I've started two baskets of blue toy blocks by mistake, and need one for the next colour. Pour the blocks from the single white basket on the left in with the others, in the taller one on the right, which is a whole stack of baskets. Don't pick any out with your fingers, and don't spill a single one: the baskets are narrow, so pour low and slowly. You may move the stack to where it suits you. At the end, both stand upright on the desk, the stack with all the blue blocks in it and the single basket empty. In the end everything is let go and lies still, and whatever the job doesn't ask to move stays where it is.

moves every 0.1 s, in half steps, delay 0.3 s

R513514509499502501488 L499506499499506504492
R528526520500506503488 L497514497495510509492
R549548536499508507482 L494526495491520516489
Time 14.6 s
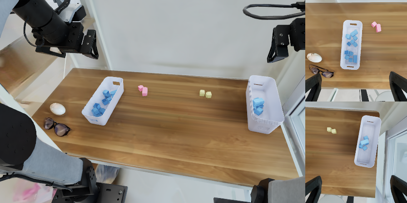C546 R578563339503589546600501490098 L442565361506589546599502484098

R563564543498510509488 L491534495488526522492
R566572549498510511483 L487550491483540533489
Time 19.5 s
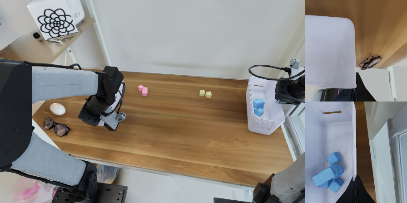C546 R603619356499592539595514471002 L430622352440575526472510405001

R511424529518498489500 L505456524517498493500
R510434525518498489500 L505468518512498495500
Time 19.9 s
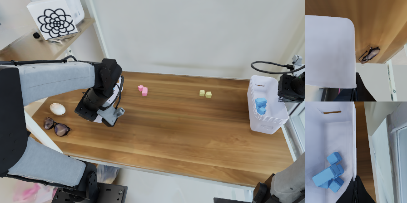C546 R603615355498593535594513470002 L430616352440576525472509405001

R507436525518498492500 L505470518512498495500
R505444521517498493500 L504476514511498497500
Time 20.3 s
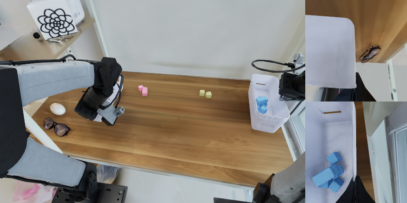C546 R604613356500593537595512470002 L430615353440576527472511405001

R494498503
R496502502
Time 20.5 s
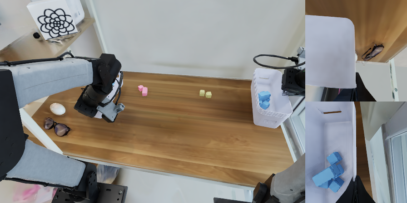C546 R605609357502591541595511470002 L431613354441575529472514405001

R497502503
hold
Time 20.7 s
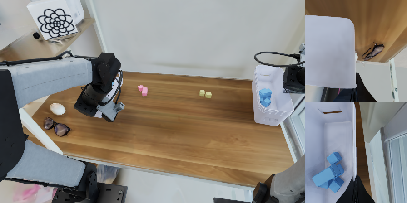C546 R605607357503591542595511471002 L431612354441576529472514405001

hold
hold
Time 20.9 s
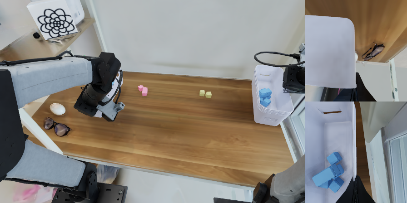C546 R605607357502591542595511471002 L431612354441576529472515405001

hold
hold
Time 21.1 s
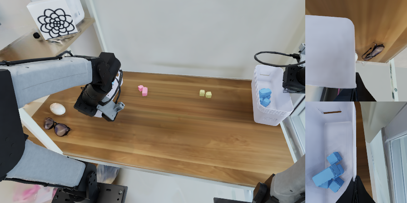C546 R605607358502590543595512471002 L431612354441576529472515405001

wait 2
R499504499
R482504500
R465504500
R422504503
R389508497
R364508496494506503500
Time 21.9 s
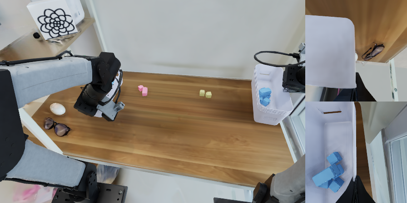C546 R604607359502590544595511472002 L431612354441576529473515405001

R357510495494510503500
R357512495494514500500
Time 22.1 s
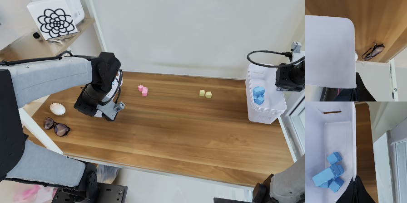C546 R597606360501590545596511475002 L431612354441576529473515405001

R360514495494518500500
R365516494493522499500
